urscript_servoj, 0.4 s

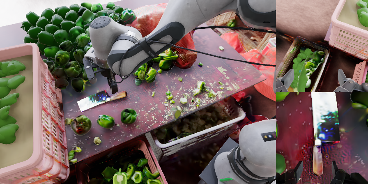R joints 141 -43 -127 -110 -45 130 -30, 606 -272 452, 1 1 -100, 92 -39 0, 62. L joints 9 -64 4 -164 -1 128 12, 347 447 754, 48 1 -88, -1 -100 -2, 89. Camera 155 -11 1138, 41 -40 -82, -69 -73 1
servoj([2.4669, -0.7478, -2.2114, -1.9261, -0.7835, 2.2671, -0.5160]) # right
rq_move(77) # right
servoj([0.1507, -1.1243, 0.0666, -2.8636, -0.0190, 2.2358, 0.2035]) # left
rq_move(0) # left

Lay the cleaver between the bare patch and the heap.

servoj([2.3197, -0.5986, -2.0851, -2.0252, -0.6749, 2.2225, -0.5958]) # right
rq_move(0) # right
